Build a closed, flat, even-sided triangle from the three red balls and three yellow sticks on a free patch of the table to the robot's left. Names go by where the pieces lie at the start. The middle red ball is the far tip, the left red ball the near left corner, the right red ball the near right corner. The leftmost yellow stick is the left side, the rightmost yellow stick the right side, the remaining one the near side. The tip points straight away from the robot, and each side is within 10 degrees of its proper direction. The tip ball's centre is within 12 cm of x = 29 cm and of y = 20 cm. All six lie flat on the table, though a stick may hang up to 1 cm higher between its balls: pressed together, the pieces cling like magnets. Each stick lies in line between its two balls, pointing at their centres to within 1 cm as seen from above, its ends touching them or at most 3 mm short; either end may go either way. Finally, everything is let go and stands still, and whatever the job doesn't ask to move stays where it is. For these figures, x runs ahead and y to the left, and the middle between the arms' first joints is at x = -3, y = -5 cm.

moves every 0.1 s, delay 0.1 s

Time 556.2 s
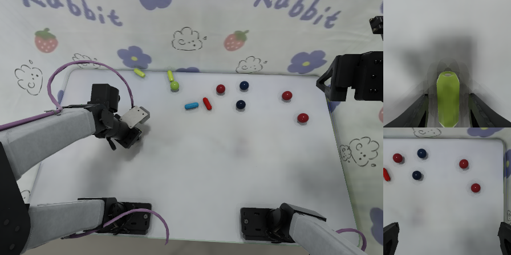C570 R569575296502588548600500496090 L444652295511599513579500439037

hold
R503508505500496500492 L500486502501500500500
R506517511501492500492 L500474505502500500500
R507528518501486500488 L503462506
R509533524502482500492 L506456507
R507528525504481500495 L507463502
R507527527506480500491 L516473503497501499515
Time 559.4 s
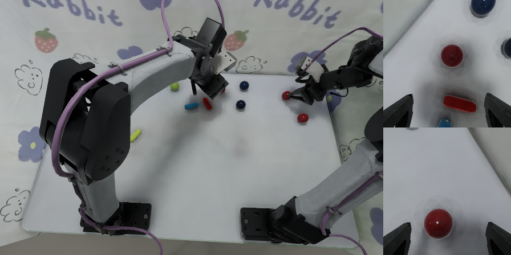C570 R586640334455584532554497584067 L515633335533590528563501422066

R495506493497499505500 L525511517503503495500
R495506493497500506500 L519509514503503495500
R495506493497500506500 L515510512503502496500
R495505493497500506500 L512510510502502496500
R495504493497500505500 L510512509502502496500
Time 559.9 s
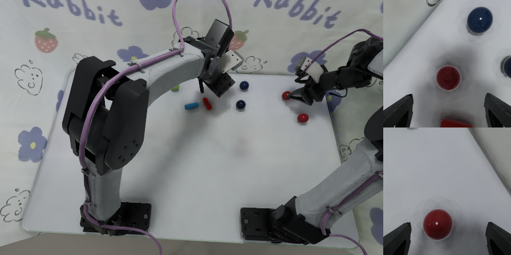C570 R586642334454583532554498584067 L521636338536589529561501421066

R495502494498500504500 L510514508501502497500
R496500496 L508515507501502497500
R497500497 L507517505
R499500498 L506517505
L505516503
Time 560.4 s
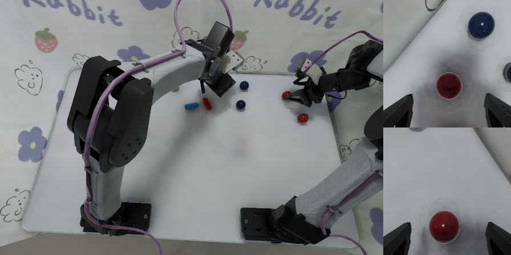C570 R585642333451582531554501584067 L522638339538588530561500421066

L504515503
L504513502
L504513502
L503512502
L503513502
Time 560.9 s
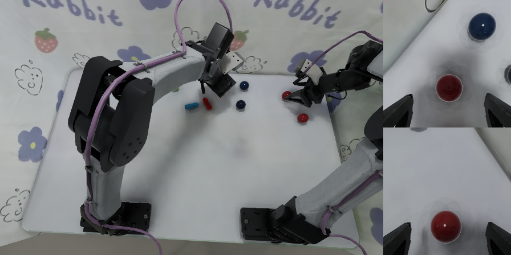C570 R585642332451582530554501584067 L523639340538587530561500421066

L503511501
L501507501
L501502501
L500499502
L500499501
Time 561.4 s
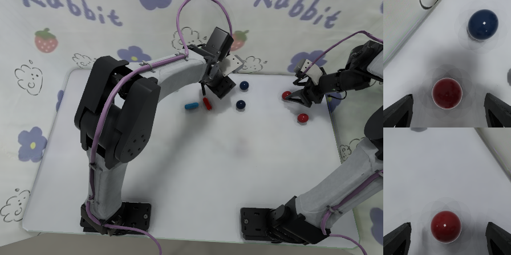C570 R585642332451582530554501584067 L524642340539587529560499420066

hold
hold
R501507499 L498506500
R501513498 L498511500
R501515499 L498514500
R502515501 L499514500
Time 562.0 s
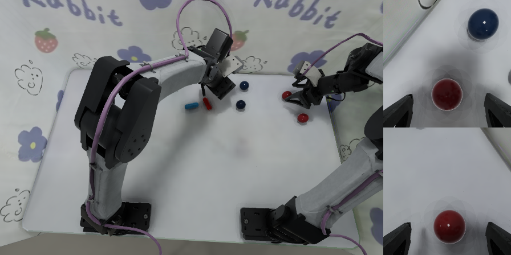C570 R584645331450582529554503584067 L523644339540587529560499420066

R503511503 L500512501501499500500
R504509504503499498500 L501510501
R504508504502499498500 L501508502
R504509503 L500508502
R503510502 L499509502
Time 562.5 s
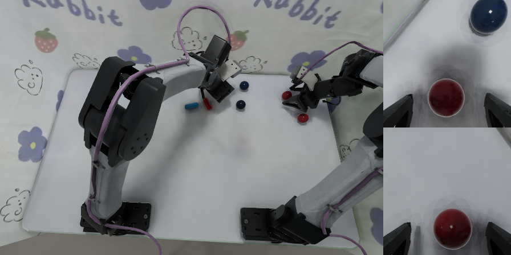C570 R585648331450582529553503584067 L523648339540587529560499420066

R503508502 L498508501
R503505503 L498506502
R503503503 L499503501
R503501503 L499502501
R503501503 L499502501
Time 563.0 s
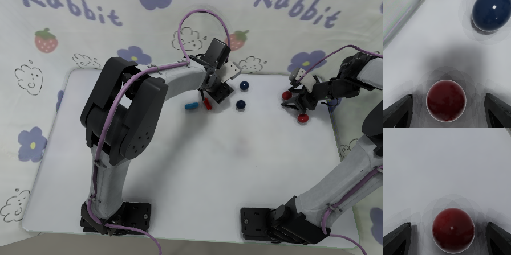C570 R585650330450582529553503585067 L523649339540587529560500420066

R502501503 L499502501
R502501502 L499502501
R502501502 L499502501
hold
hold
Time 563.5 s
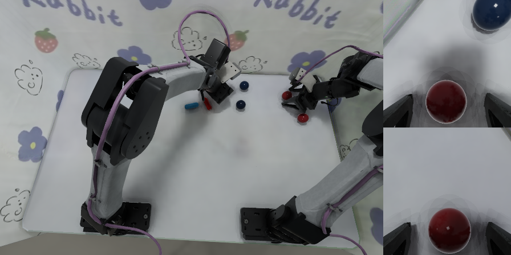C570 R585650331451582530553501585067 L523650339540587529560500420066

hold
hold
hold
R500499500501500500460 L500499500500499500460
R500499500501500500460 L500499500500499500460
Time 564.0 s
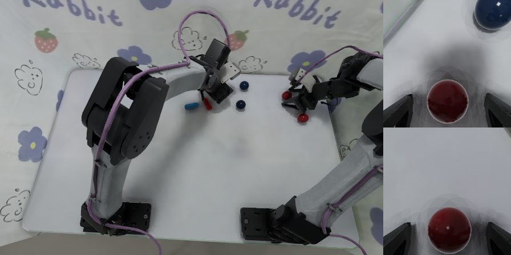C570 R585651331451582530553501585058 L523650339539587530560500420057

R500499500501500500475 L500499500500500500475
R500499500500500500488 L500499500500500500488
R499499499500500500489 L500499500500500500489
R499499499500500500489 L501499500500500500489
R500485501501500500490 L502483502501500499490
R501471503502500499490 L502468504
R492455502502499500490 L495453501
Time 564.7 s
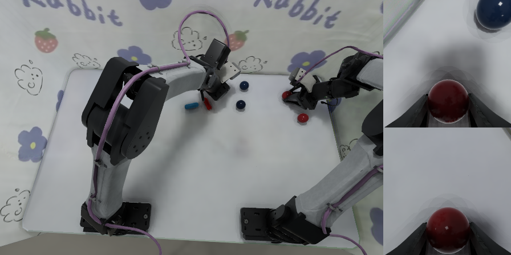C570 R585651331451582529553501585034 L523650339538588529561500420035

R484439502502498500490 L488440499
R472441500503495500490 L478445487502501497490
R461452497502493501490 L470452481503502496490
R455469493500491502490 L465467475502503497490
R451482489498491503490 L466480475503504497490
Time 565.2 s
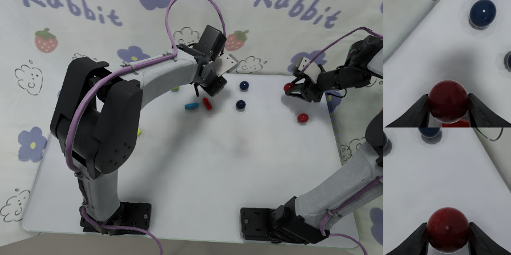C570 R579637331450582529548498588034 L516637336539587530562499421035

R451488488499491504490 L468485476504505496490
R452486491501491503490 L470484478505505494490
R452483494503491503490 L470481481507506493490
R453482498505491503490 L472479482508506492490
R453483499505491504490 L472480481508506493490
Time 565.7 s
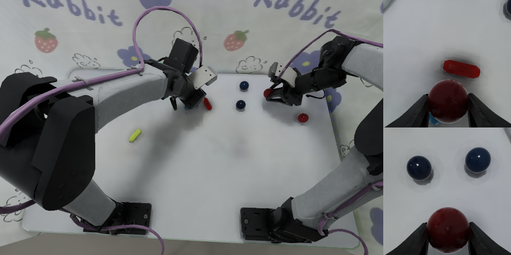C570 R561637326445582518535503594034 L500637324539588528561498421034

R453484499504491504490 L472482480508507493490
R452485499504492504490 L472483480508507493490
R452484498504492504490 L472485479508507493490
R451484497504492504490 L472485478507507494490
R452483498504492505490 L472486477507508494490
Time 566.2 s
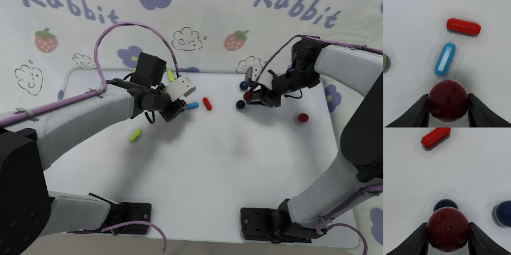C570 R543637323442581510521504598034 L485636315544585530559498420034

R452484498504492505490 L472487477507508494490
R452484498504492505490 L471489475506508494490
R451484497504492505490 L472491473505508494490
R451484497503492505490 L473492471505509495490
R451484497503492505490 L473493469504509495490
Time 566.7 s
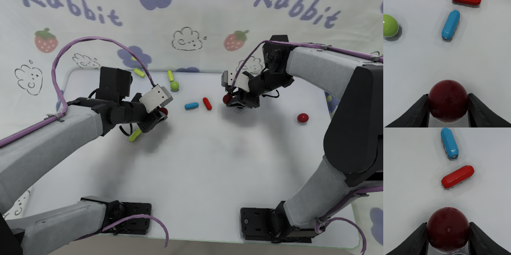C570 R523637320439579501505503600034 L469634307548581534558500419034

R451484497503492506490 L473493467504510495490
R451485499503492506490 L473494467503510494490
R450485500502492506490 L475495465503510494490
R449486501502491506490 L476495464503511494490
R450490500501491506490 L478495463503511494490
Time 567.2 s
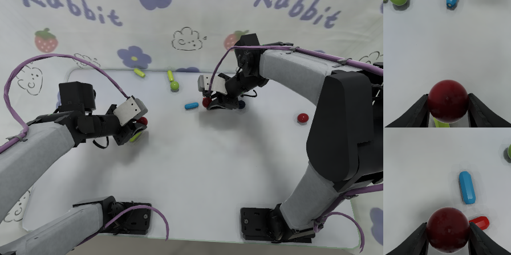C570 R507635317437578495493501600034 L454633299551579535557500418034

R450493497499491505490 L479495463503511493490
R450494496499492505490 L480495463504511493490
R450493496499492505490 L481495464504511492490
R450492495498492505490 L484502469504511492490
R449492495498491505490 L487506475505512492490
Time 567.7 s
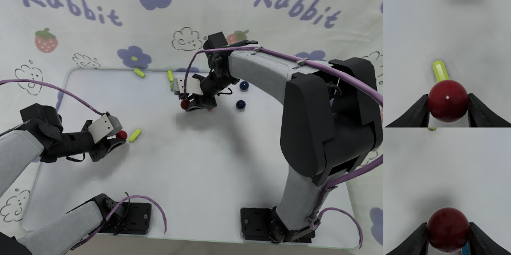C570 R489635315437576487479499598034 L439635288554577535555500416034

R451493494497491505490 L488510479506511493490
R451495491496491504490 L497511489506509494490
R452496488495491504490 L506512497506508496490
R453497488495491503490 L511513503506506496490
R455504485495491503490 L513513504505504496490
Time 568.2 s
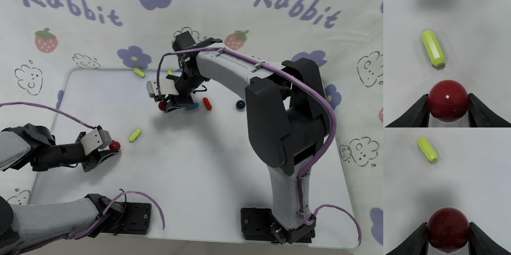C570 R471635314437574478465498594034 L432643283559574532549499413034

R457511484495491503490 L514512504504502495490
R462515483495491503490 L512508505504502496490
R471518485496494503490 L511505504503501496490
R480517487497496503490 L511502503502500495490
R485513491498498503490 L512501501501499494490
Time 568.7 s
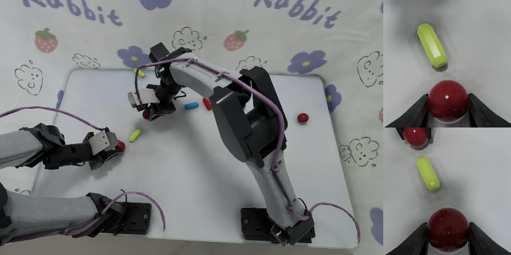C570 R458642309439573469455501589034 L433650284559575532545502411034

R488511494498498503490 L513499499501499493490
R489512493498499503490 L512497498500499494490
R489511492498499503490 L512497496499500494490
R489509492498499503490 L511497495499500495490
R489508493498499503490 L511497494498500495490
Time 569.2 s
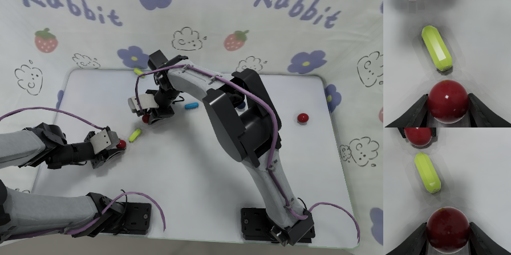C570 R456647308439573468454500589034 L434650286559573534546504411034

R490506494498500502490 L511497494498500495490
R491507493497500502490 L510497495498500495490
R491508492497500502490 L507497496499500496490
R491509492497500502490 L505498497499500497490
R492507492497500502490 L504498498
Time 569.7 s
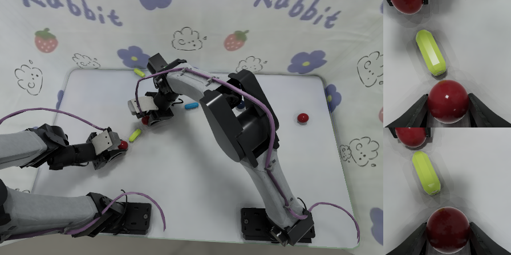C570 R455650308439573468453499588034 L436650285561572533546502411034

R492503494497500502490 L502498499
R492501495497500502490 L501498500
R492500495497500502490
R492500495497500502490
R493499495
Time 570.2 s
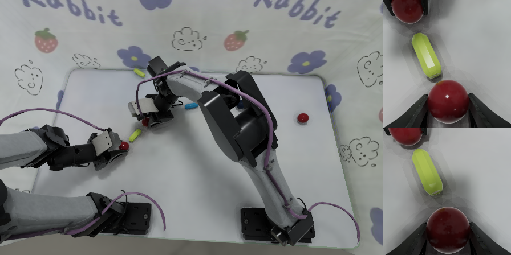C570 R455651307439572468454500589034 L437650284563571532546500411034

R495499497
R497499499
hold
R500499502
R500499502
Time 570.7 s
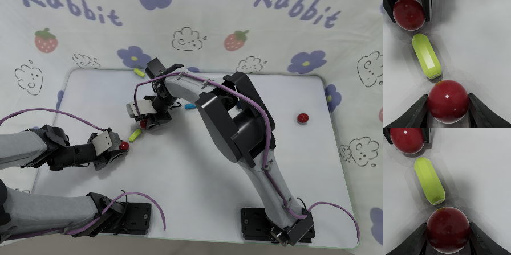C570 R453651305438571466453502588034 L437650284563571532546500411034

R500499502
R500499502
R500499502
R501499502
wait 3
R499501498 L500501503
R497501496 L501502506
R498502496 L501502506
R499502496 L500502505
R500502495 L499501504
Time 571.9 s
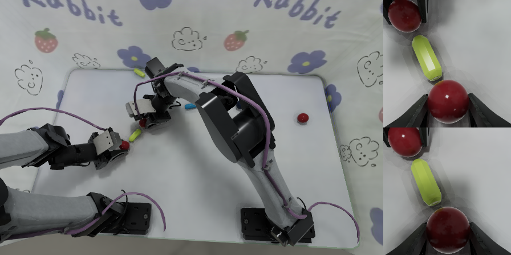C570 R452651306437570467453500588034 L437650285563571532545501411034

R501502495 L499501503
R501502495 L500501503
R501502495 L499501503
R501502495 L500501502
R500501497
